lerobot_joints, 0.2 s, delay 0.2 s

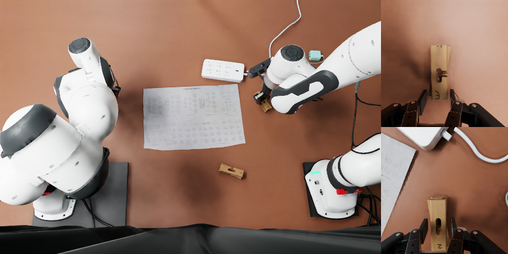R joints 19 9 14 -155 -7 164 10, 330 -301 37, 0 0 -100, 51 -86 0, 44. L joints 62 -44 -101 -151 -74 134 -141, 349 360 42, 0 0 -100, 29 96 0, 42. Camera -165 29 1102, 33 -1 -94, -1 -100 1
{"right_j1.pos": 19.2, "right_j2.pos": 8.5, "right_j3.pos": 13.9, "right_j4.pos": -155.5, "right_j5.pos": -7.5, "right_j6.pos": 164.1, "right_j7.pos": 9.8, "right_grip.pos": 50, "left_j1.pos": 61.6, "left_j2.pos": -44.3, "left_j3.pos": -101.5, "left_j4.pos": -151.0, "left_j5.pos": -73.9, "left_j6.pos": 133.5, "left_j7.pos": -140.7, "left_grip.pos": 48}

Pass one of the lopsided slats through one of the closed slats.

{"right_j1.pos": 18.8, "right_j2.pos": 7.3, "right_j3.pos": 14.5, "right_j4.pos": -155.7, "right_j5.pos": -6.3, "right_j6.pos": 163.0, "right_j7.pos": 9.0, "right_grip.pos": 0, "left_j1.pos": 58.8, "left_j2.pos": -43.8, "left_j3.pos": -97.3, "left_j4.pos": -151.4, "left_j5.pos": -70.7, "left_j6.pos": 131.8, "left_j7.pos": -142.6, "left_grip.pos": 0}
